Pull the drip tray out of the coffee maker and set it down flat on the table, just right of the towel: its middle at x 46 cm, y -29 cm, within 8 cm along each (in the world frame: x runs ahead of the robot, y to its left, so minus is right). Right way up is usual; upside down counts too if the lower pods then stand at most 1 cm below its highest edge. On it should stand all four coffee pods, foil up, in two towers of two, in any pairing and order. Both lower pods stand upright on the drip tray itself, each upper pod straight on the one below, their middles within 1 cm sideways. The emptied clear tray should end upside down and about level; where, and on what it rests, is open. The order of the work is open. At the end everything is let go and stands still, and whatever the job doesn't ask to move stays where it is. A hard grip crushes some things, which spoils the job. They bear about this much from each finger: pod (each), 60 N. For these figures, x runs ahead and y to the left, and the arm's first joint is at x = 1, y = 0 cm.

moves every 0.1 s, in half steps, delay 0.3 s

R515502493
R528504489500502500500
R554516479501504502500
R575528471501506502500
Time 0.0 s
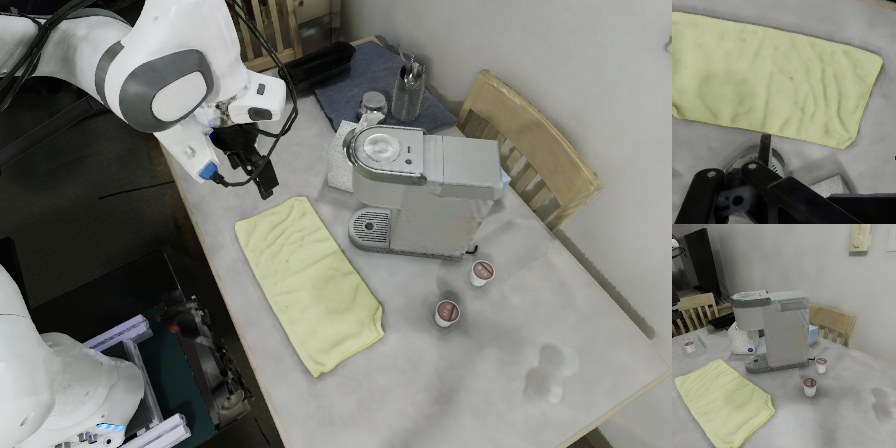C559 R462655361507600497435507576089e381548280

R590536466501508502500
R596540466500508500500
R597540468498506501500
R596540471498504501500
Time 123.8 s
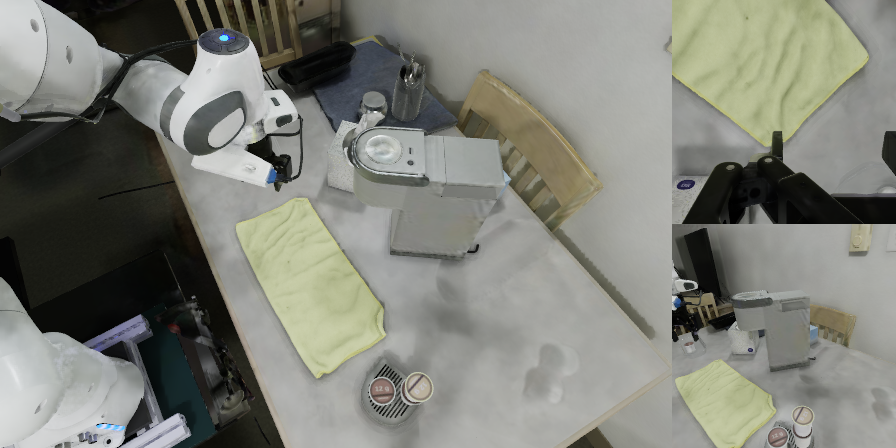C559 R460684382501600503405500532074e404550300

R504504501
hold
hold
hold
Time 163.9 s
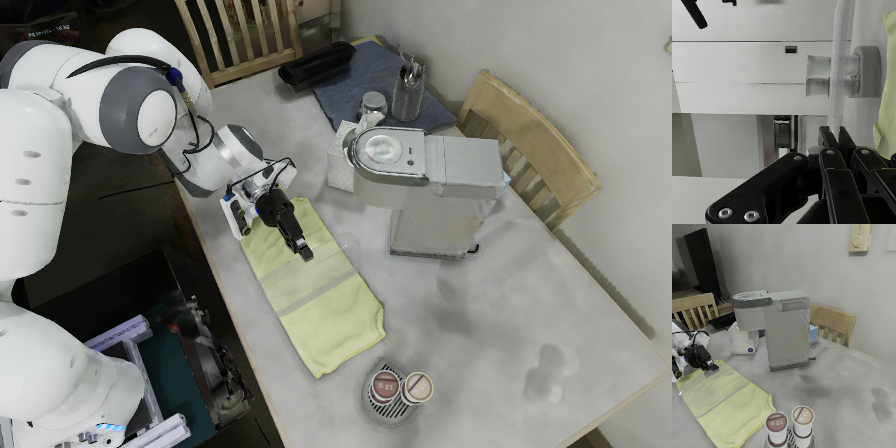C559 R485695344553493415504600494007e420596352

R494490514498500499506
R493490517
R489484524502500499516
R483478534505498503513
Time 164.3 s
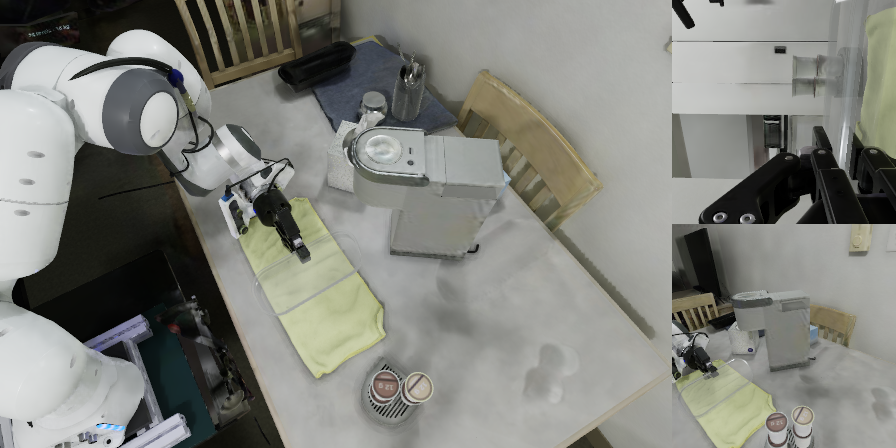C559 R483699346553497415501600497016e420597353

R489474526513498509526
R496472516521498513517
R504468501526498515532
R510466484529500518524
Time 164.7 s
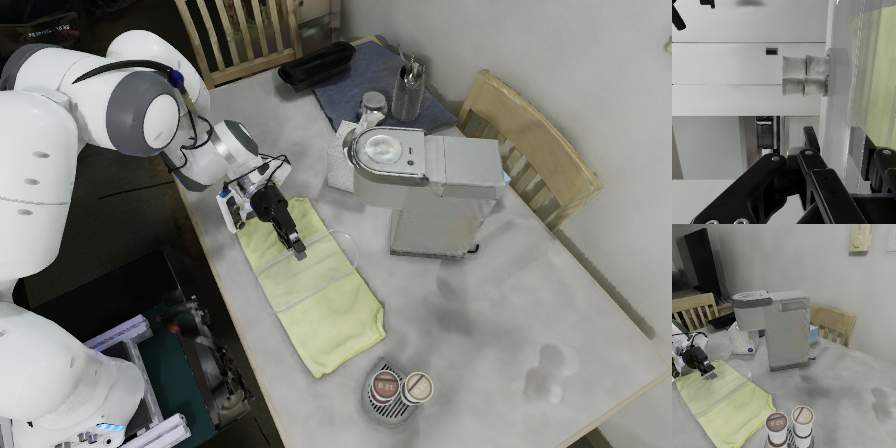C559 R480701350553501415499600501031e420598353

R512468469532500522531
R511470461532498524522
R508476458533498525522
R505482455533496525513
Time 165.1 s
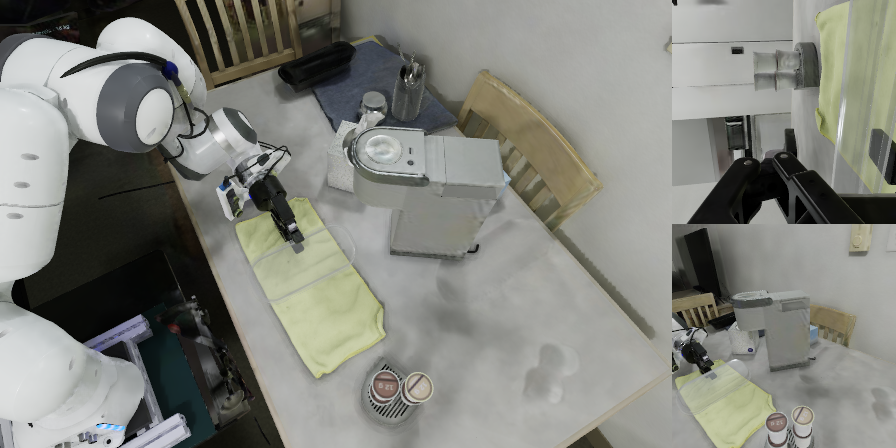C559 R480704355552518416492598516062e420592350

R500490458533496525509
R497498461532496524500
R491500465532496524500
R490504467532496524500
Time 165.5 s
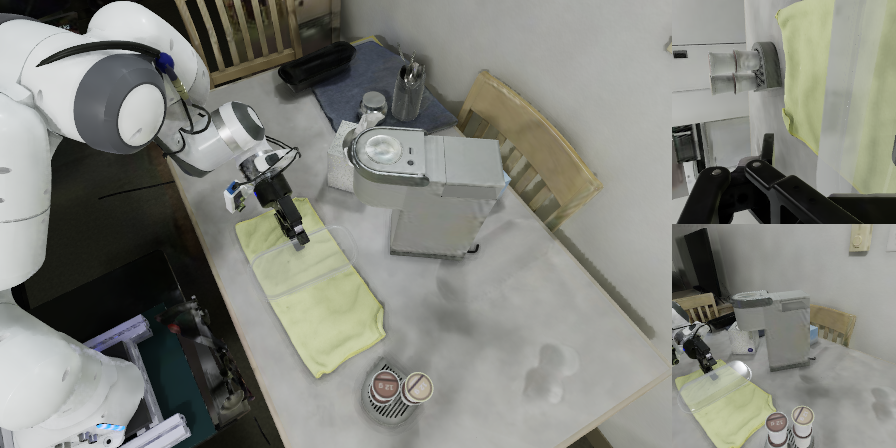C559 R482707354548540422480592535087e423582342

R484498476532494524500
R480494483530494522500
R476488489530494522500
R470488492528496523500
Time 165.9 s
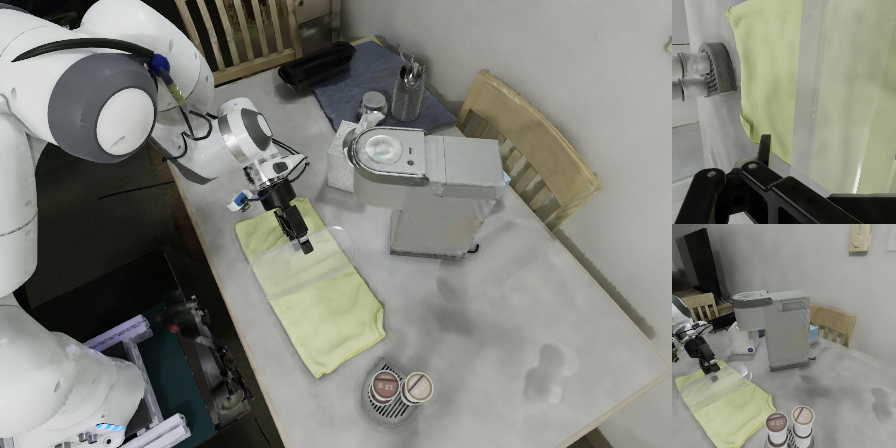C559 R482712354542561432470580553089e426575334

R469490493527496521500
R469490493527496521500
R466474498517494516500
R463456503507494508500
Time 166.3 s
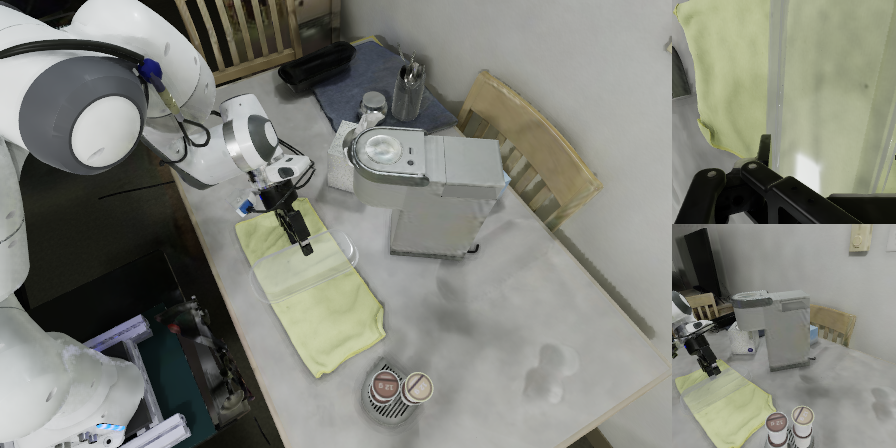C559 R480715358534576445462564566089e426570328

R465432500509494508500
R468414497514494512500
R476398484519494515500
R485388471524494518500
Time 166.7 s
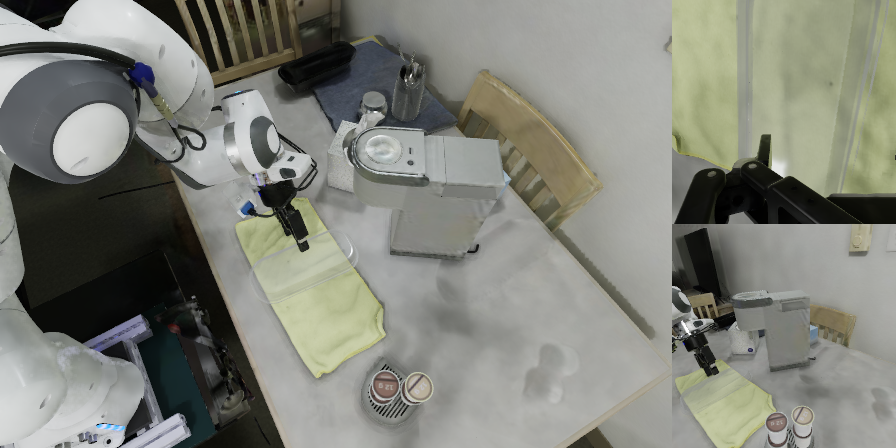C559 R477715363527585455457552574089e426566323

R488394462522494516500
R485404457519494513500
R482434453511494507500
R478460455503492503500
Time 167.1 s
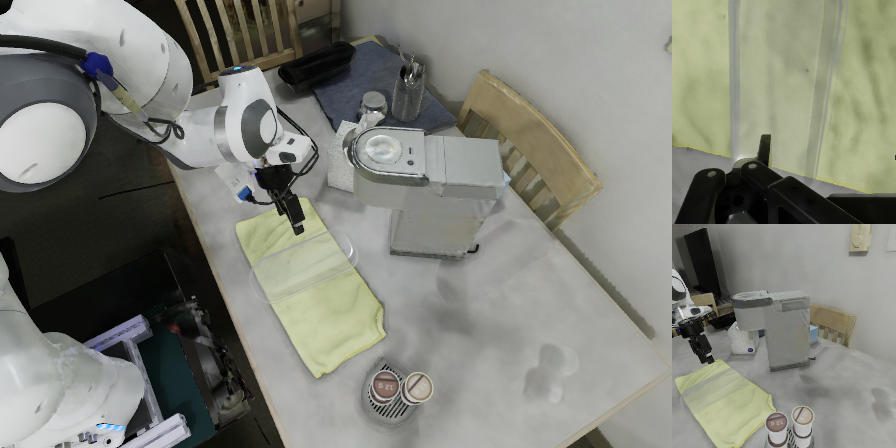C559 R475704369520592467453539580089e421560316

R476480457498492501500
R479490458496494501500
R481492460494494502500
R486492460494496502500
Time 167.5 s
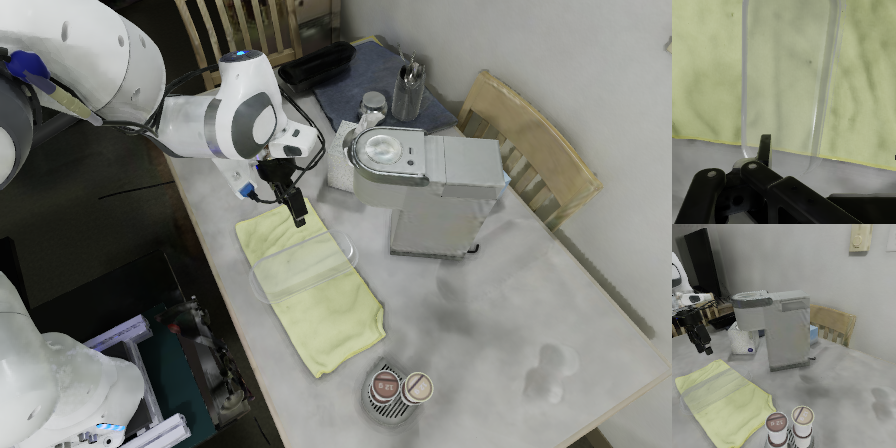C559 R475694368516596476451529582089e415555308

R489490466496496499500
R492490473
R495492485
R500494492
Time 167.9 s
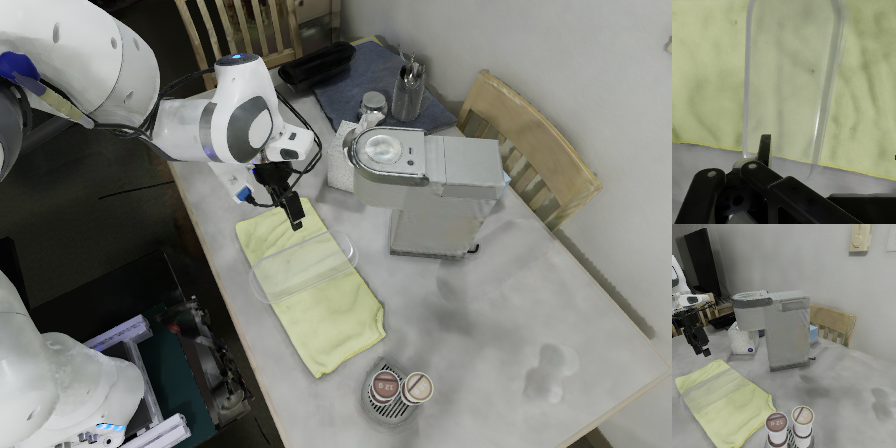C559 R473695365516595475450530581089e414554307

hold
R504502501
R505504503
R505504503
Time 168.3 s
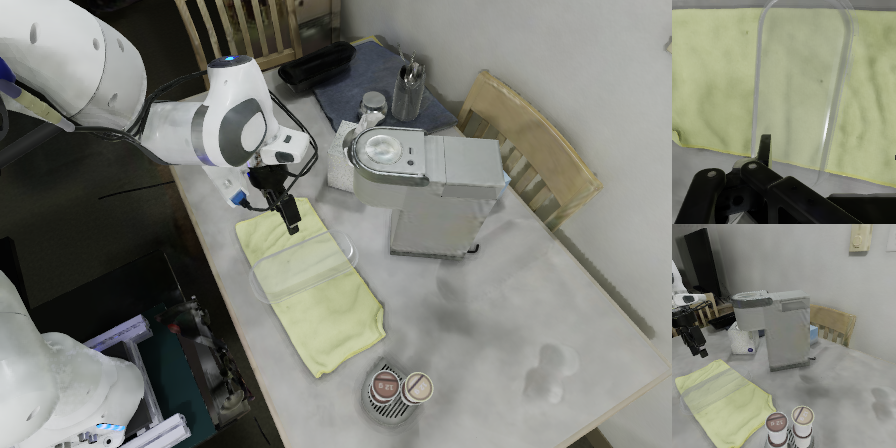C559 R472693363517595475449530581089e412553305

R505504503
R505504503
R503504503
R503504503
R502504506
R502502506
R502502506
R502500506
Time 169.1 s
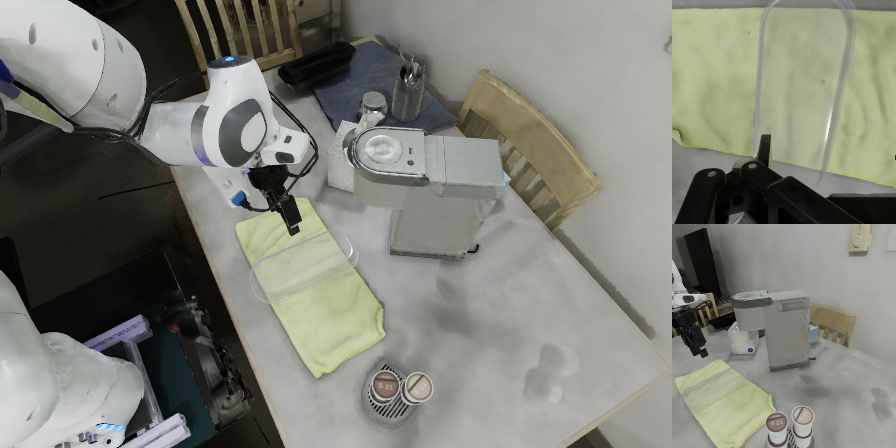C559 R472693363517595474449531581089e412553305

hold
hold
hold
hold
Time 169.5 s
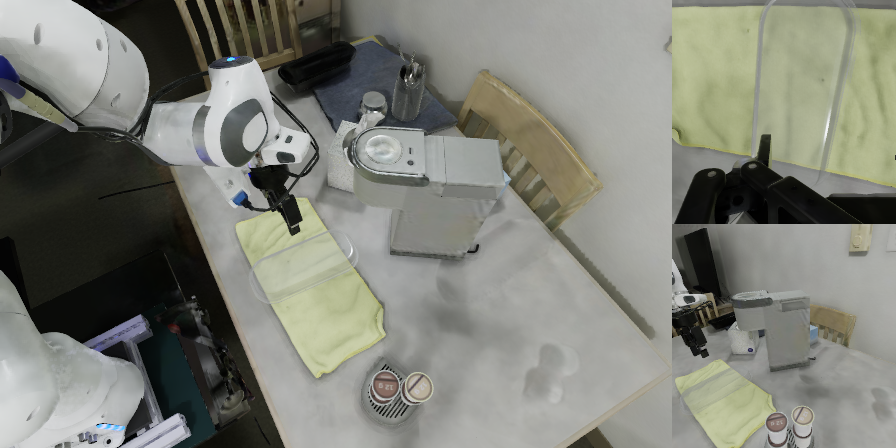C559 R473694363517595474449531580089e412553305

hold
hold
hold
hold
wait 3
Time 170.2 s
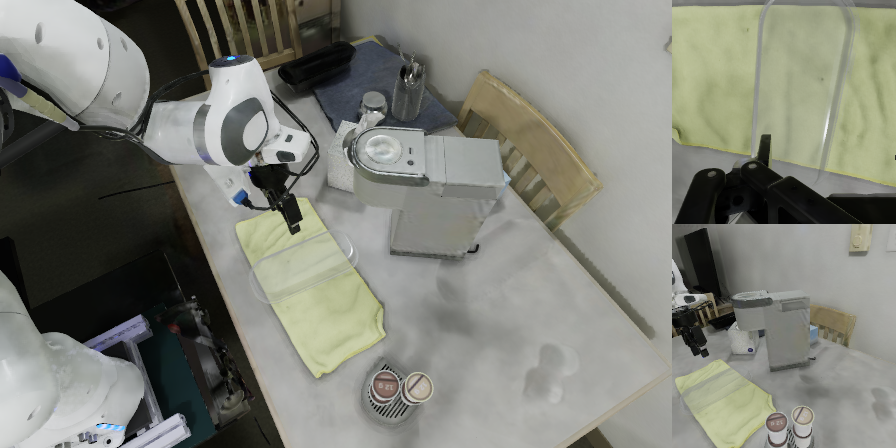C559 R473694363517595474449531580089e412553306

hold
hold
hold
hold
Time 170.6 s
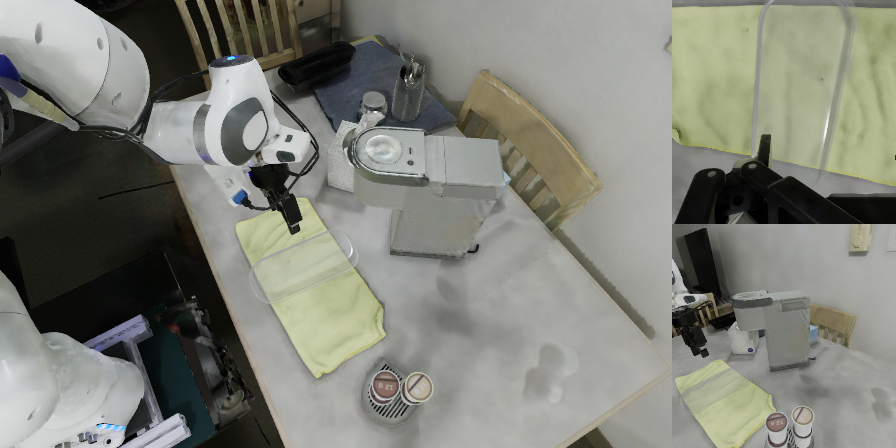C559 R473694363517595474449531581089e412553306

hold
hold
hold
hold
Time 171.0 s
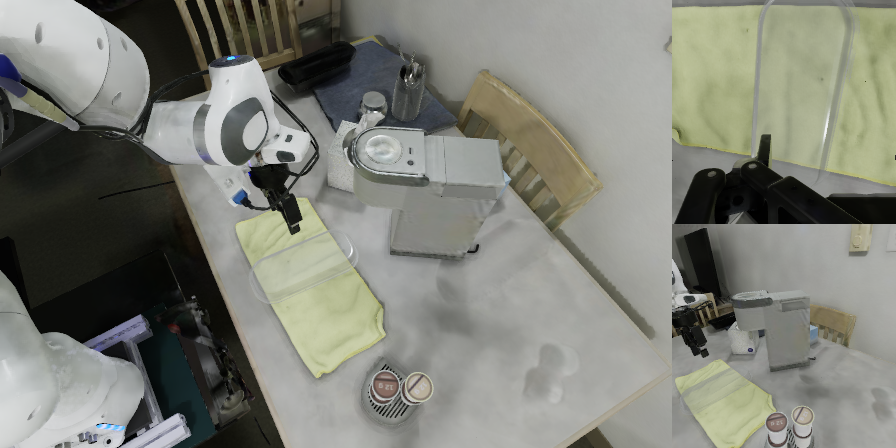C559 R473694363517595474450531581089e412553306

done
